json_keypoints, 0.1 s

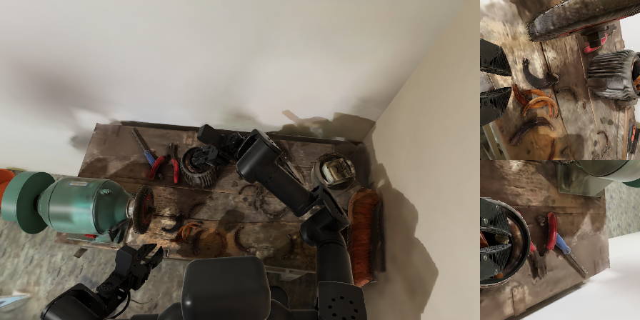R 545 115 143, 20 69 -69, 96 -28 0, 11. L 244 244 80, 64 -32 -70, -44 -90 0, 16. Camera 62 -35 1154, 42 -1 -91, -3 -100 0
{"right": {"points": [520.0, 32.1, 226.2, 529.5, 119.5, 143.0, 559.6, 110.6, 143.0]}, "left": {"points": [167.3, 281.9, 164.6, 235.9, 227.9, 80.3, 251.8, 260.0, 80.3]}}

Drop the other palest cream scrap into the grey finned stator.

{"right": {"points": [519.3, 34.0, 226.4, 520.0, 124.0, 143.1, 567.8, 109.9, 143.2]}, "left": {"points": [166.9, 281.8, 164.4, 235.4, 227.5, 80.1, 251.8, 260.6, 80.2]}}
